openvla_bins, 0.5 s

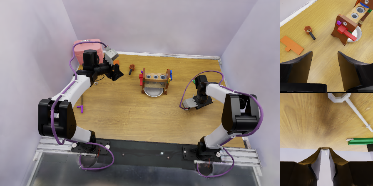R 424 60 925, 31 41 86, -30 -81 50, 20. L -123 -131 843, 71 -29 64, 64 65 -41, 62. Camera 843, 2 -54 -84

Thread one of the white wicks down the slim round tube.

121 51 80 159 121 135 0 128 128 128 128 128 128 180
